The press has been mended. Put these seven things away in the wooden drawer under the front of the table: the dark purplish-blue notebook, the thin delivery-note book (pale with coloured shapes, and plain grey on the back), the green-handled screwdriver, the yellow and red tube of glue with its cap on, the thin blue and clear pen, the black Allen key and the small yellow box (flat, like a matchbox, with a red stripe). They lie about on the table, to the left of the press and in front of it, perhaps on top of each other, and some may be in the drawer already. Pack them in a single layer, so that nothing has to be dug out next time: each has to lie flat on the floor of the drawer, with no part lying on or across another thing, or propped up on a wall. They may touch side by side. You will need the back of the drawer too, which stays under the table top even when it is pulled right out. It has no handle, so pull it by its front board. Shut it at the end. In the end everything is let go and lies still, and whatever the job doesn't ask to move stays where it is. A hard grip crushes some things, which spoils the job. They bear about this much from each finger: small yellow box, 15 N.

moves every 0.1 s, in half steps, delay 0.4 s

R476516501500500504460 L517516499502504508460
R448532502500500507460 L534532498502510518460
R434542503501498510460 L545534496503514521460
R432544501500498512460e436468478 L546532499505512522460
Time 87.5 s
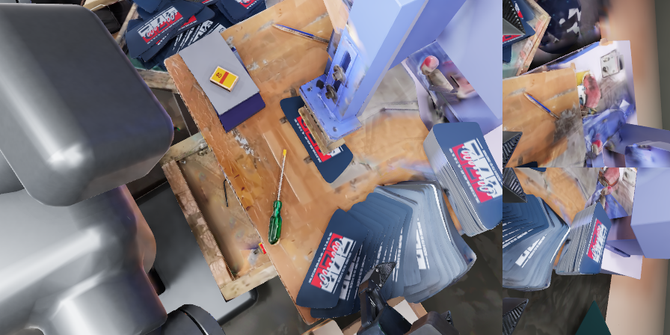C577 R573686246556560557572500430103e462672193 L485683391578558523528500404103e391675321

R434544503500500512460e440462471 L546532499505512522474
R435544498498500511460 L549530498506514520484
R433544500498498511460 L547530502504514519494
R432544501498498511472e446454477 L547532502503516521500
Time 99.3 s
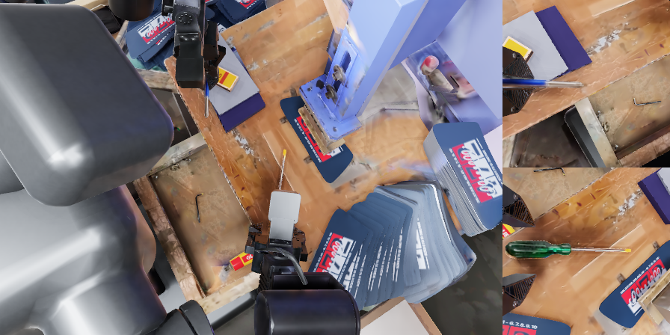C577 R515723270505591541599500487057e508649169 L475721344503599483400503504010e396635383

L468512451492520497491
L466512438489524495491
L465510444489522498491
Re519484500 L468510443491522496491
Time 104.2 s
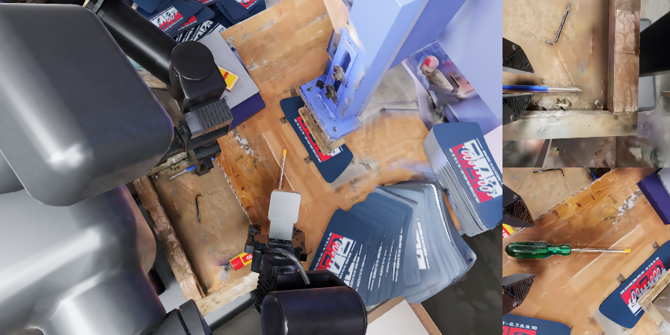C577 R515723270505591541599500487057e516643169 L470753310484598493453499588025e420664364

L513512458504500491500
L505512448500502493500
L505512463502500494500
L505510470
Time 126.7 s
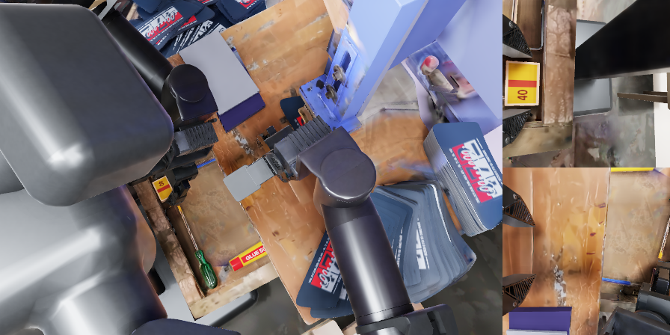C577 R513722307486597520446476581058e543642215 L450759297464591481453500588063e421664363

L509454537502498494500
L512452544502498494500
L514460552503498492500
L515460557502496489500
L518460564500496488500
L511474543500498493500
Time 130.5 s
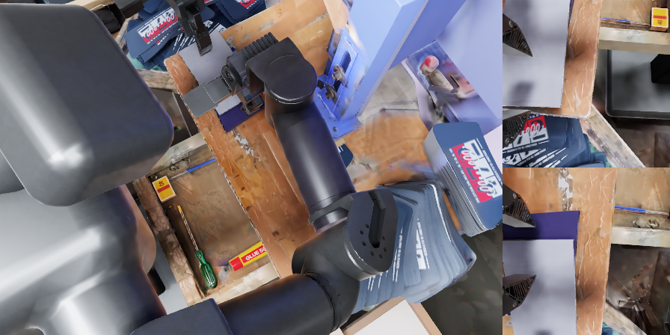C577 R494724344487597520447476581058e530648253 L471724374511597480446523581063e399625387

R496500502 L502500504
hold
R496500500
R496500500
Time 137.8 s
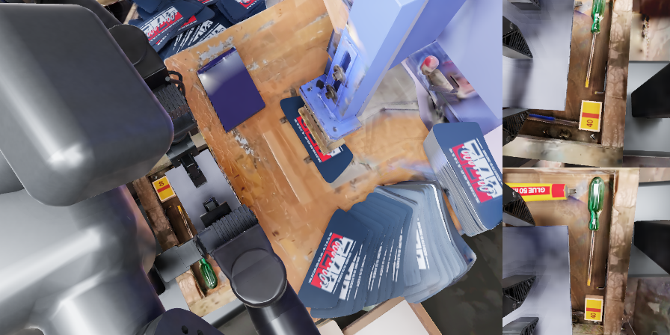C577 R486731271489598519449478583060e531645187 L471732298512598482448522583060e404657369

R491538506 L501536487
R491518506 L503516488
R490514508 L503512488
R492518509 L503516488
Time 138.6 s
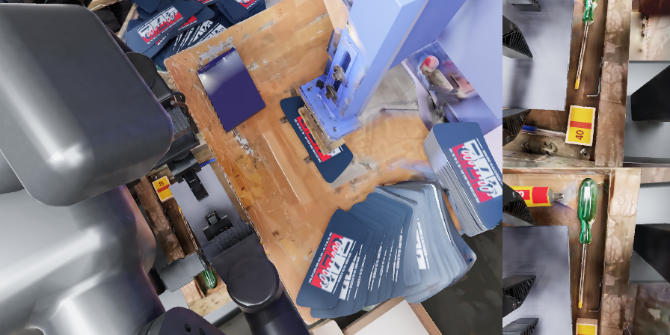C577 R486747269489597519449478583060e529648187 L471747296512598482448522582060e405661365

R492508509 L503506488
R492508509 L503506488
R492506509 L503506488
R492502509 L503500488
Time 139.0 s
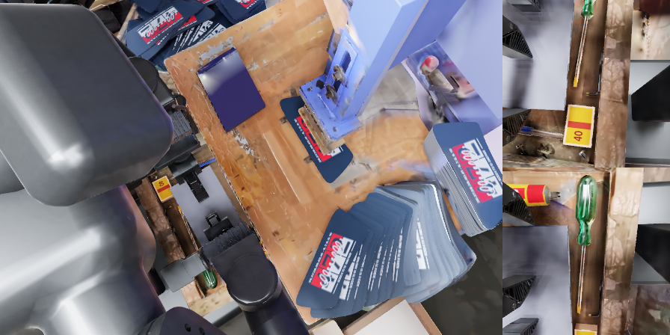C577 R486750269489597519449478583060e528649188 L471750296512598482448522582060e405662364

R492498509e492506497 L503496488
R492496509 L503496488
R493496507 L505494489
R495496508 L505494489
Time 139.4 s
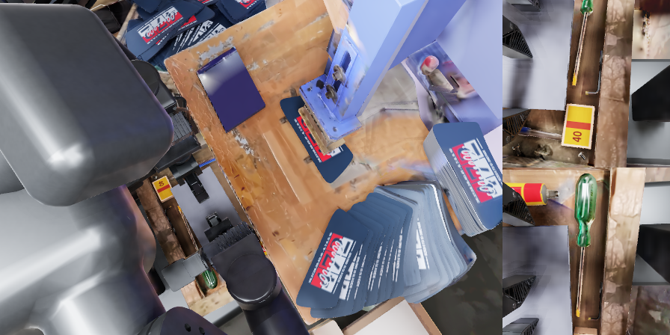C577 R486751269489597519449478583060e528650189 L471752296512598482448522582060e405663364

R495496508 L506494487
R495496508 L505494489
R495496508 L505494489
R495496508 L505494489
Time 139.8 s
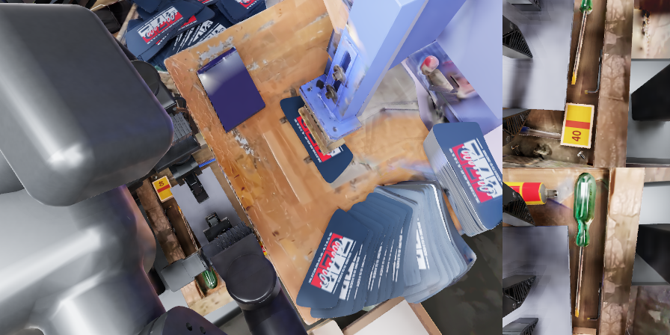C577 R486752269489597519449478583060e527651189 L470752296512598482448522582060e406663364

R495496508 L505494489
R495496508 L505494489
R495496508 L505494489
R495496508 L505494489
R509506515 L519502496
R524518522 L533512505
R534520532 L545518512
R534520532 L545518512
R528520527 L538520508
R521520523 L531520503
R508514517 L518512498
R500508514 L510506495
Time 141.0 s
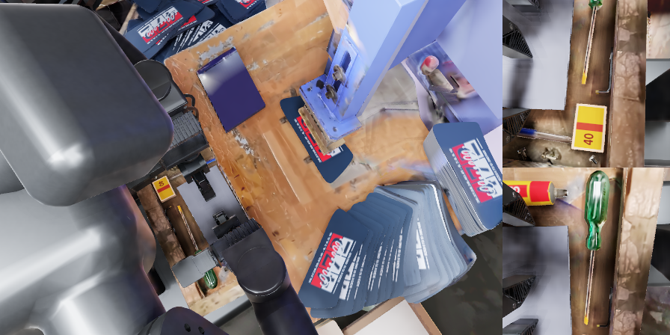C577 R491756272488597519449477583060e528651191 L476757298511598481448522583060e409664363

R503504499 L501502503
R508500488 L492498512
R508498488 L492498512
R507500493 L495500511
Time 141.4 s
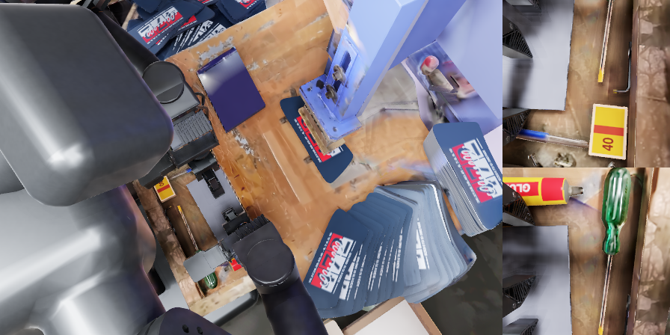C577 R494760273489597519449478583060e529652194 L479760300512598481448522582060e412665363

R506472494 L499490509
R508442495 L499478509
R510446499 L499480509
R512444500 L494494487507500504500
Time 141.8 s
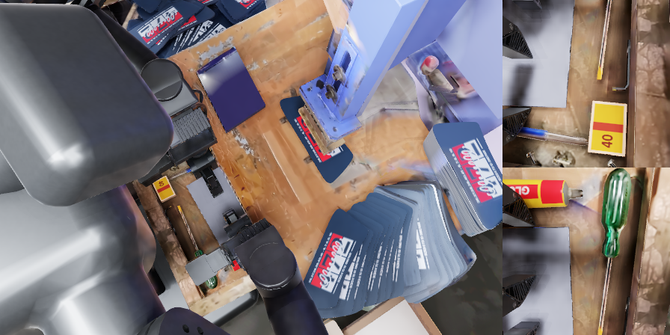C577 R495760273487597521449475583058e529651192 L478760300513597479448524582059e411664364

R510434495 L486506462513500509500
R514436497 L484506444512502508500
R511438498 L482506443512502508500
R511432498500500500500e500476474 L482508448513500509500
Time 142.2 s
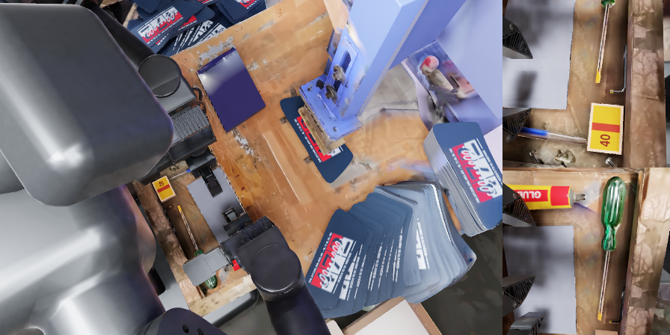C577 R494749272487597520449476583058e531647189 L478757301512598482448522583059e411665362

R513436499e497478475 L481506445509500508500
R533446497503504499500 L480508442511500509500
R547450494503504502500 L480510439517500511500
R550466497 L483506446512500508500
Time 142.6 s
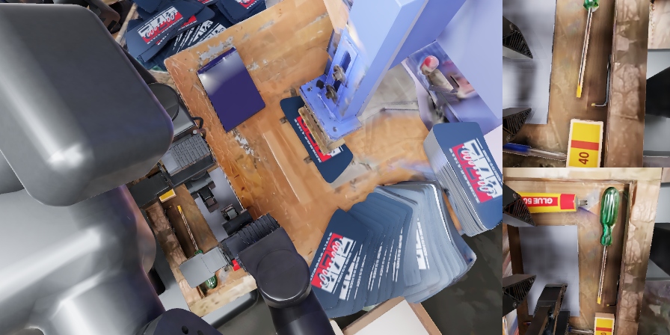C577 R495737272487597520449476583058e532642185 L475758291507599490448512584059e414670355

R562486500506504499500 L491502470
R566498497505504503500 L496502500
R578502493503506499500 L497502508
R552500498 L497502508
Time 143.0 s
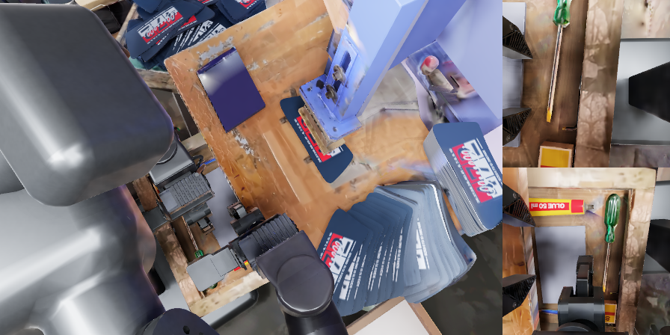C577 R500726272485596522451473583058e533636181 L472760280501600499447501585059e417675344

R541502496 L497502508
R538502496502502501500 L497502508
R543500497 L498502506
R537500495 L500502504
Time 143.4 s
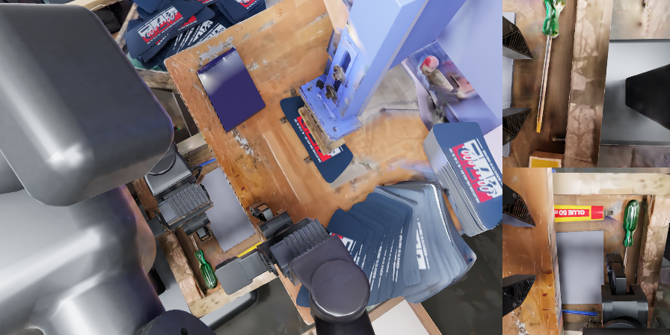C577 R511725272484595527454469583058e534631179 L471760277500600500447500585059e418676341

R528500497500502500500
R524502496
R522502495
R519500496
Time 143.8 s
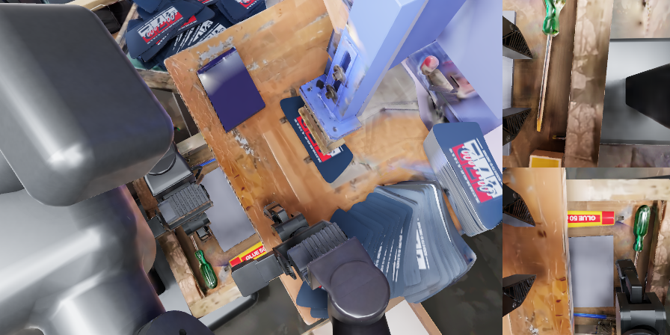C577 R517725272483594528454467583058e535630179 L471760277500600500447500585059e418676341

R518500498500502500500
R520500499
R519500496
R514500497
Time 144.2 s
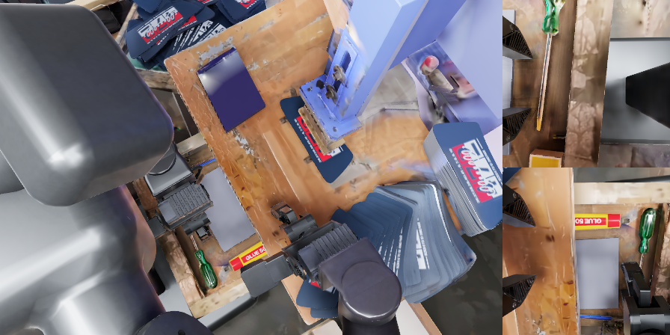C577 R520725272482594528455467583058e535629179 L471760278500600501447499585059e418676341

R508502498
R507502497
R505500496
R505500496
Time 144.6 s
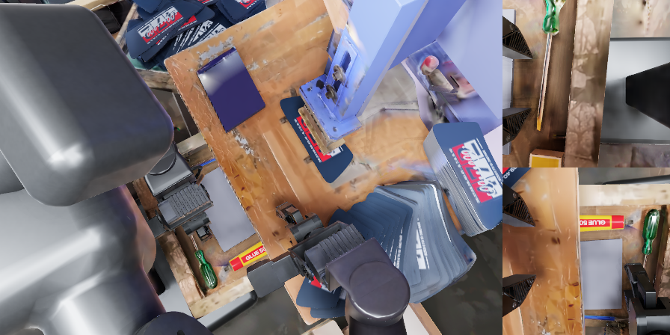C577 R522725272482594529456466583058e535629179 L471760278500600501447499585059e418676341

R505500496
R505500496
R504502498
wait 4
L500506500
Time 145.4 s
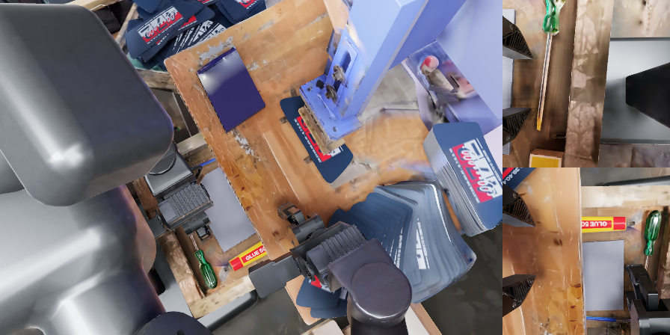C577 R523725271482594528456467583058e535629179 L471760278500600501447499585059e418676341

L500514500
L501512498
L502508497
L512502500
L518500505
L533500515
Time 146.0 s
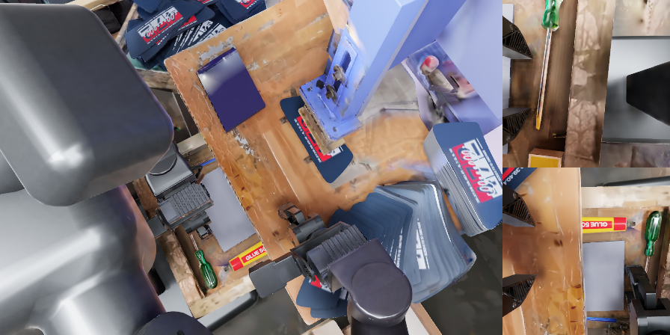C577 R523725271482594528456467583058e535629179 L471762279499600501447499585059e418676341

L545498522
L553498529500500496500
L554498530
L549500527502500497500
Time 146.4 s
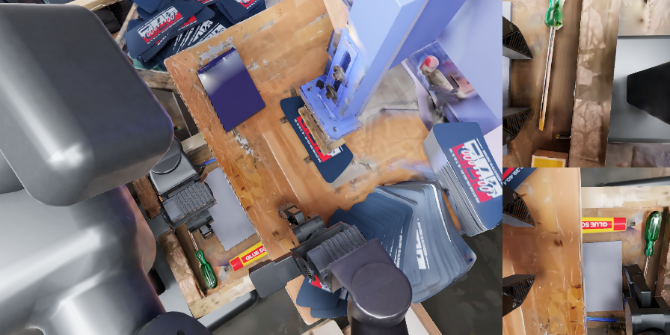C577 R523725271482594528456467583058e535629179 L473763280499600501447499585059e420676342

L552498526
L540498519
L531498515
L516500505
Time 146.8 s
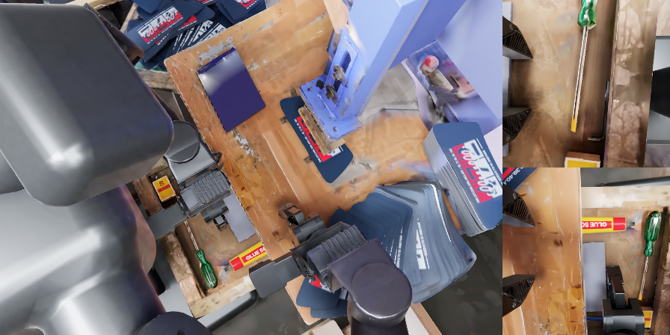C577 R523725271482594528456467583058e535629179 L481763285500600501447499585059e425675344

L509500501
L504500498
L504498498
L494490491
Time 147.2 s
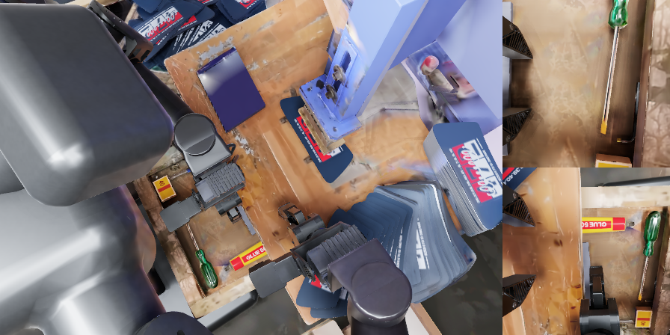C577 R523725271482594528456467583058e535629179 L488763289501600502447499585059e429674344

L484482485
L481458497492500495500
L482440512483500489500
L487434527482500488500
L485434526480502490500
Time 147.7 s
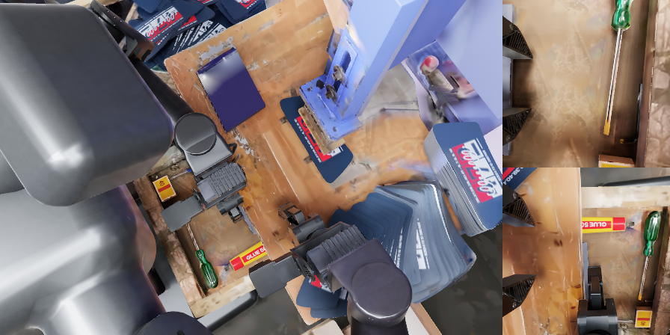C577 R523725271482594528456467583058e535629179 L488761288502600502447499585059e427674346

L487434527482500488500
L488434530483500489500
L485436531482500491500
L489436536483500489500
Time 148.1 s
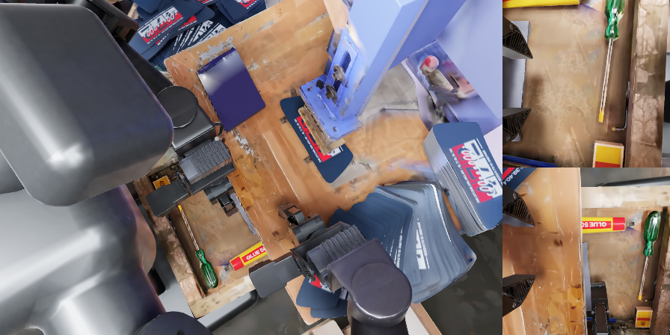C577 R523725271482594528456467583058e535629179 L486748291510599488448515584059e419669355

L488438537485500490500
R489500528503498499500 L488452547488500492500
R480498556 L491466561493500496500
R473498571503496499500 L493472569495498497500
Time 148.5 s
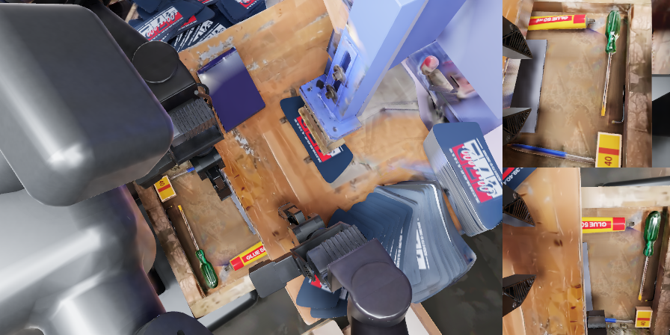C577 R523725271482594528456467583058e536630180 L484734296518595475449531581059e410661367

R481498547 L497480546
R483498548 L495494549
R481500559501498498500 L495496556
R472498572504496498500 L498500577503498502500
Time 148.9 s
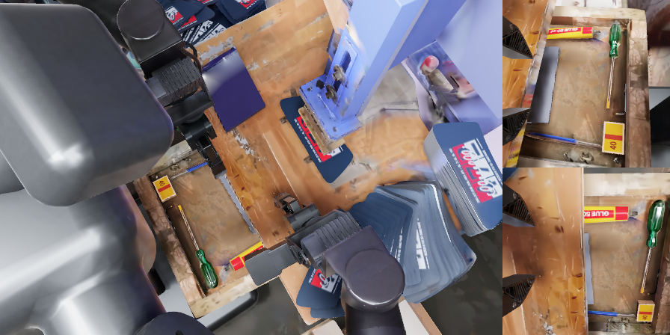C577 R520725280482594529454466582058e537633185 L483726306522592467451539577059e404651375

R482498546 L499500554
R484498547501498498500 L499498549
R484500558499498497500 L495498559502498501500
R472498572503496499500e494538561 L498500577
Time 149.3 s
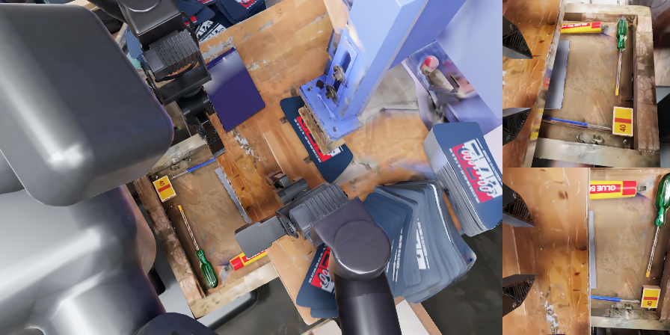C577 R515725291483594530452466581058e539639194 L482725317522592468450539577059e401643380

R484498547e492528538 L499500549
R482498546503498499500 L501500550503498502500e495492504
R480500556 L496500557e495490504
R472498572501496498500 L497502572501498503500
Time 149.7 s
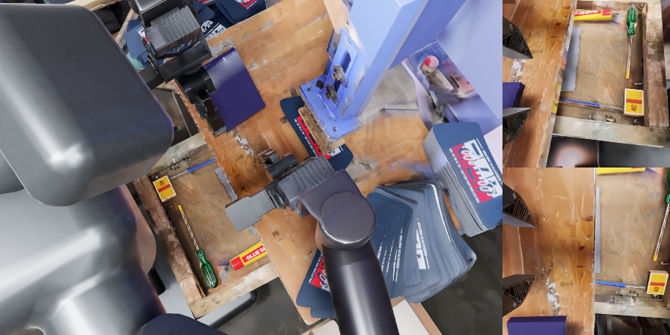C577 R512725302484594530450466580058e539644203 L482724328522592469449538577059e399638382

R484498547 L496502547
R486498548502498497500 L502498549502498501500
R484502558 L496498557502498501500
R474498566503496499500 L498498570
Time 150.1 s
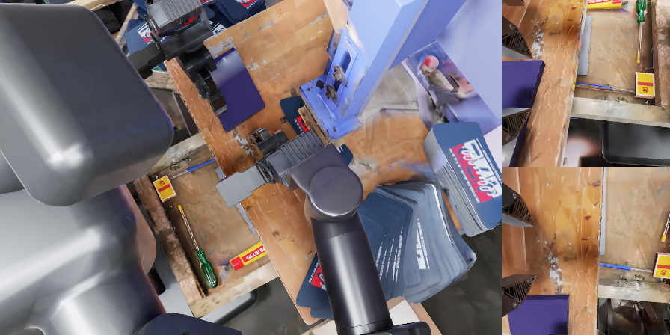C577 R507725313484594530449466579058e537649213 L481725340520593469448537577059e398635383

R485498545 L499498549
R488498537 L500498540502498501500
R489500536499498497500 L498500537
R489498536 L499500535
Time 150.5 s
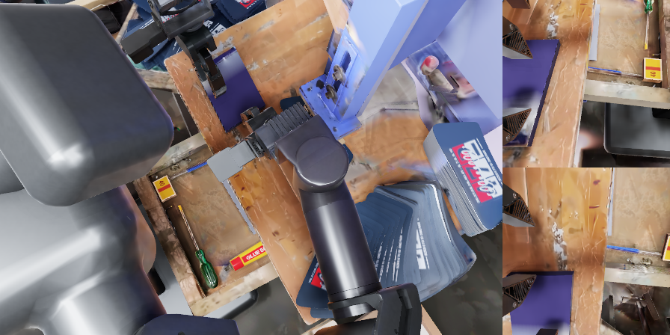C577 R504725325485594531447466578058e536652224 L481725351520593471447536577059e398633384

R493500529 L500498529
R495500523501498498500 L499498523502500501500
R496500517 L501498517
R496498514 L501500513
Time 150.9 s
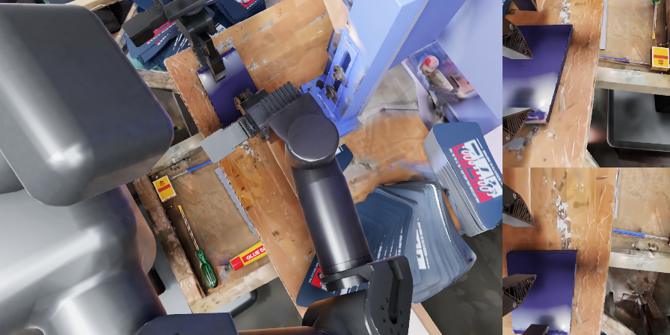C577 R501725331485594531446466577058e535652231 L481725357520594471446535577059e399632385

R497500512 L501500510
R498500511 L502498508
R498500511 L502498508
R497498512 L502500508
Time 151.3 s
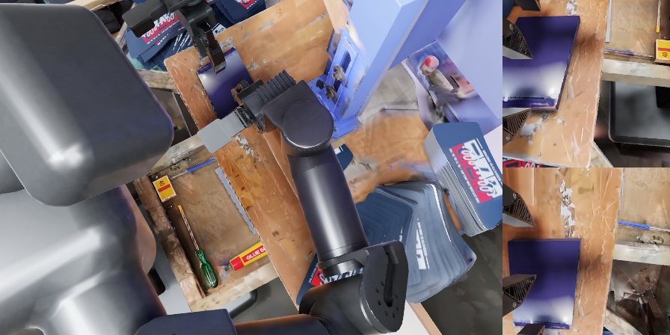C577 R500725335486594531445466576058e534652236 L480725362519594472446534577059e399631385

R497500508 L500500504
hold
hold
hold
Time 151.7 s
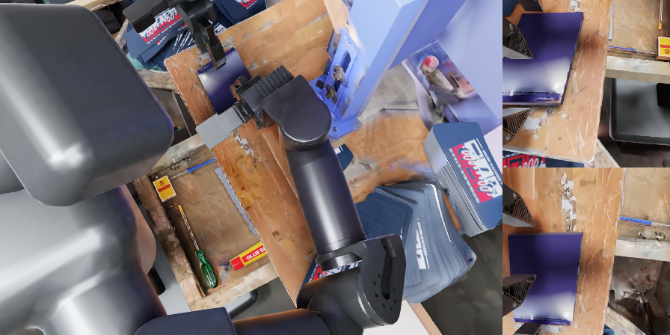C577 R499725337486594531445466576058e533652238 L481724364519594472446534577059e400631386

hold
R501512503 L502512497
R500524504 L503526495
R499532502 L501534491
R496534500 L500536488
R496528500 L498530492
